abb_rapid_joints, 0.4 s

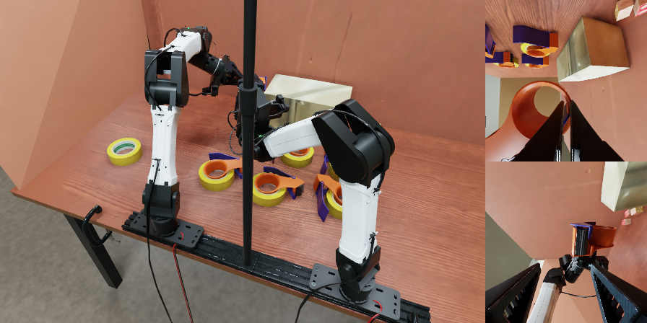R joints 62 104 62 52 41 91, 343 137 315, 94 33 13, 8 17 -98, 69. L joints 12 125 120 -65 56 -107, 497 212 246, 36 -77 -52, 93 37 10, 8. Camera -396 -123 733, 70 26 -67, 35 -94 0
T_ROB_R: MoveAbsJ [62.1,104.2,62.3,51.7,41.0,91.2], vmax, fine, tool0;
T_ROB_R: g_MoveTo 69.3;
T_ROB_L: MoveAbsJ [12.0,124.9,120.4,-65.0,55.8,-107.4], vmax, fine, tool0;
T_ROB_L: g_MoveTo 8.0;

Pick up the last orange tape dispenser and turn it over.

T_ROB_R: MoveAbsJ [61.7,107.1,63.8,52.3,42.2,92.4], vmax, fine, tool0;
T_ROB_R: g_MoveTo 70.1;
T_ROB_L: MoveAbsJ [10.8,125.2,122.9,-68.1,54.9,-109.1], vmax, fine, tool0;
T_ROB_L: g_MoveTo 0.0;
